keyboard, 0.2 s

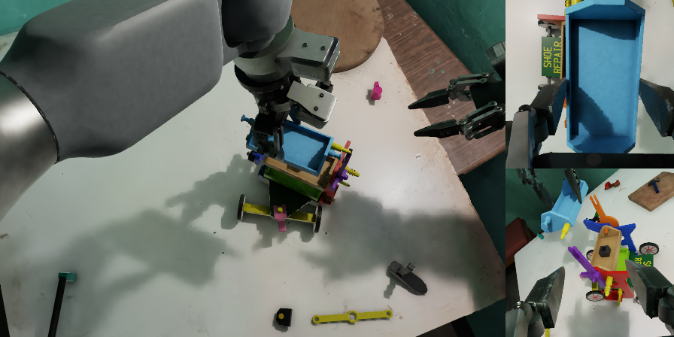R 253 645 309, -90 43 -9, 9 38 92, 60. L 56 655 278, 23 97 -11, -40 -1 -92, 64. Camera 922, 0 94 33, 100 0 0

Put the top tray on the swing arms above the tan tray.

R> x1 L> d9 f10 w6 e1 x41
